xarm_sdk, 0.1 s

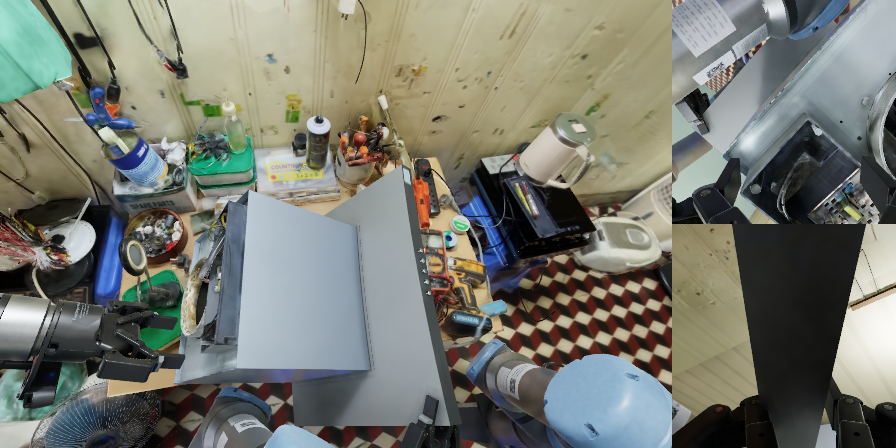R 92 -65 355, 86 -37 35, 12 82 56, 39. L 249 337 400, -12 -80 -59, 76 31 -57, 87. Camera 122 165 979, 46 -16 -87, -17 -98 9
right.set_servo_cartesian([92.1, -64.8, 355.3, 57.9, 48.4, 41.8])
right.set_gripper_position(376)
left.set_servo_cartesian([249.2, 337.1, 399.5, -136.3, 34.9, 140.6])
left.set_gripper_position(847)

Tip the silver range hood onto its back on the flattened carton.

right.set_servo_cartesian([90.9, -67.4, 354.3, 58.3, 48.2, 42.1])
right.set_gripper_position(257)
left.set_servo_cartesian([249.1, 333.9, 402.2, -136.8, 34.6, 140.3])
